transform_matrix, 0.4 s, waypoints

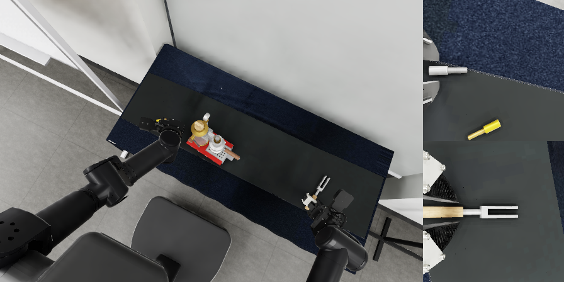R 493 -477 19, 38 -7 -92, -19 -98 0, 33. L 453 240 18, -2 20 -98, 97 25 3, 27. Camera 273 -83 1174, 22 12 -97, 45 -89 -1
right matrix: 0.905 -0.192 0.380 0.493 -0.177 -0.981 -0.074 -0.477 0.387 0.000 -0.922 0.019; gripper: 0.033
left matrix: -0.251 0.968 -0.025 0.453 0.947 0.251 0.203 0.240 0.202 0.027 -0.979 0.018; gripper: 0.027

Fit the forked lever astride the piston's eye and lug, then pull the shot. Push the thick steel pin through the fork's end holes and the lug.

right matrix: 0.902 -0.185 0.390 0.493 -0.169 -0.983 -0.077 -0.477 0.397 0.003 -0.918 0.019; gripper: 0.000
left matrix: -0.250 0.968 -0.025 0.453 0.947 0.250 0.201 0.240 0.201 0.027 -0.979 0.018; gripper: 0.000
